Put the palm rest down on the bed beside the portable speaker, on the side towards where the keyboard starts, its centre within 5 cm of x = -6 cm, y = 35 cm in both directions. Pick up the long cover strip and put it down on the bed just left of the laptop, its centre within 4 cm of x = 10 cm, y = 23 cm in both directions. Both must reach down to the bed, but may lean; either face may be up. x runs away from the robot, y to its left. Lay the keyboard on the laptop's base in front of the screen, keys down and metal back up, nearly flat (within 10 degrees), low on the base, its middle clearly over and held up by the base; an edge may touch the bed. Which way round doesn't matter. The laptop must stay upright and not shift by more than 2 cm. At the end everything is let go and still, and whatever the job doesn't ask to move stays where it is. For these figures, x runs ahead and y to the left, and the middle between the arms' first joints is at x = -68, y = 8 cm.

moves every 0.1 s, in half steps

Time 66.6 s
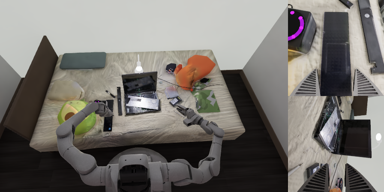C556 R571822432442534574479406527039e591786301 L415857429499595531600499504088e381732341

L500500500500500500505
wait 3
L500494500
L500488500
L500468494
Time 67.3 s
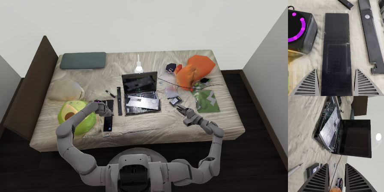C556 R571822432442534574479406527039e591786301 L414856429499595532600500505090e380731340

L503452486
L503432474
L504420464
L502422458
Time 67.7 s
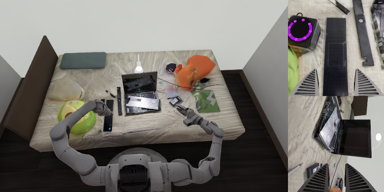C556 R571822432442534574479406527039e591786301 L415843424499595531600500505090e375726336

L500430456
L500450466
L499464478e489466485
L501482488e498474496
